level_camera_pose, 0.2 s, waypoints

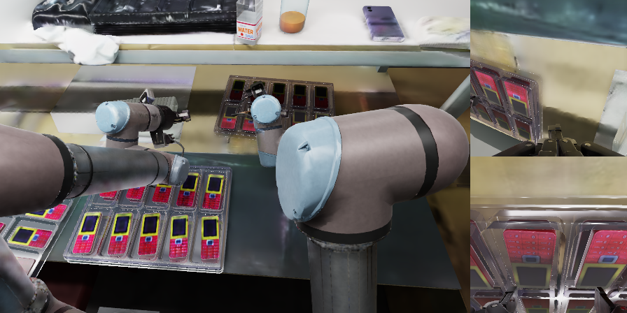R 95 689 669, 12 72 68, -98 -1 18, 88. L -193 631 596, 39 68 62, -91 39 14, 0. Camera 754, -3 83 56, 100 4 0
R524672417512572568402499518088 L452658399539568562409539514000

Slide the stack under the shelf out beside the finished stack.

R534673446511572568401500516088 L460668417542565563411543515000
